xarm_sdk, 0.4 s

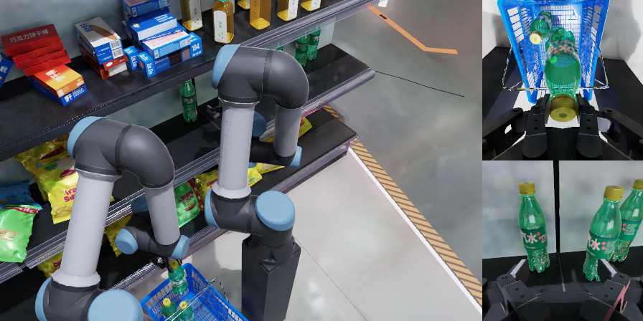R 527 -419 802, 92 -12 -38, -12 -99 1, 85. L 228 11 454, -42 -5 -90, 12 -99 -1, 31. Camera -455 218 1801, 53 -40 -75, -60 -80 0
right.set_servo_cartesian([527.3, -418.7, 802.1, 178.7, -67.9, -5.9])
right.set_gripper_position(849)
left.set_servo_cartesian([228.4, 11.4, 454.0, -179.6, 25.2, 7.2])
left.set_gripper_position(308)

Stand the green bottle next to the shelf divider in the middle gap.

right.set_servo_cartesian([539.8, -470.2, 805.8, 179.0, -67.9, -24.2])
right.set_gripper_position(850)
left.set_servo_cartesian([228.6, 10.4, 453.7, -179.7, 25.2, 7.1])
left.set_gripper_position(3)
